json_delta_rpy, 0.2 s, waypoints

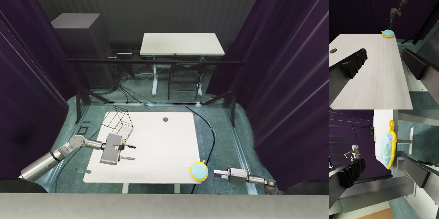R 334 -338 51, 22 94 -25, -3 -25 -97, 70. L 402 188 214, 0 -87 -50, -100 0 0, 66. Base. Camera 62 2 1036, 64 0 -77, 1 -100 0

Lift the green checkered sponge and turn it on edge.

{"right": {"position": {"x": -0.2, "y": -0.1, "z": -15.1}, "rotation": {"roll": 1.0, "pitch": 1.5, "yaw": -1.5}}, "left": {"position": {"x": -0.2, "y": 0.2, "z": -0.1}, "rotation": {"roll": 0.0, "pitch": -0.1, "yaw": 0.0}, "grip": 0.69}}
